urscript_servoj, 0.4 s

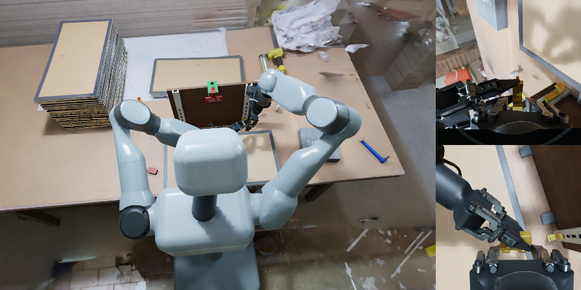R joints 87 59 -138 95 79 -21 -59, 461 -232 175, -3 23 -97, 97 -24 -8, 54. L joints 127 87 -80 -111 -15 41 -9, 479 -224 172, 59 -69 -41, 7 55 -83, 33. Camera -193 -37 1215, 47 -3 -88, -9 -100 -1
servoj([1.5271, 1.0307, -2.4073, 1.6570, 1.3857, -0.3715, -1.0223]) # right
rq_move(101) # right
servoj([2.2096, 1.5120, -1.3977, -1.9295, -0.2669, 0.7121, -0.1513]) # left
rq_move(161) # left

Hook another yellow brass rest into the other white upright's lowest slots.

servoj([1.5280, 1.0308, -2.4073, 1.6570, 1.3860, -0.3712, -1.0233]) # right
rq_move(216) # right
servoj([2.2108, 1.5113, -1.3974, -1.9270, -0.2650, 0.7099, -0.1496]) # left
rq_move(255) # left
